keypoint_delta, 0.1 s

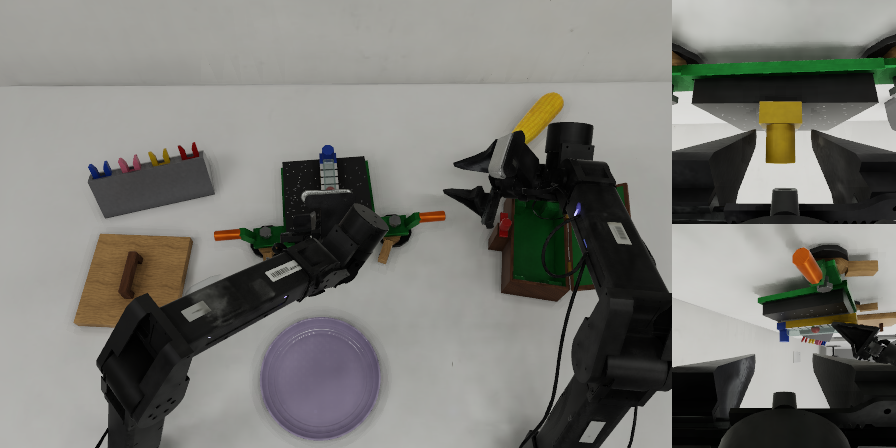R 186 735 473, -83 44 35, -39 0 -92, 53. L -27 796 439, -9 60 80, -100 -4 -8, 53. Camera 885, -2 88 47, 100 2 0

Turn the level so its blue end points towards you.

R500500500502500505499500496 L500513510499501501508500499
